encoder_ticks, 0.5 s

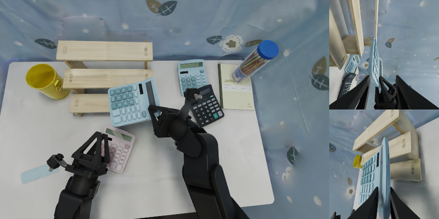R joints -6 2 18 -114 -43 -30 55, 424 -46 205, 68 55 -49, 5 -70 -72, 17. L joints -18 -2 -8 114 95 4 -12, 358 100 203, 93 -36 4, 0 11 99, 41. Camera 296 -26 663, 26 -10 -96, -9 -99 8
1979,2069,2257,756,1560,1701,2677,17,1839,2031,1955,3341,3130,2096,1913,41

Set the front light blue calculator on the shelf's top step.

1970,2020,2297,745,1624,1651,2661,0,1839,2031,1955,3341,3130,2096,1913,42
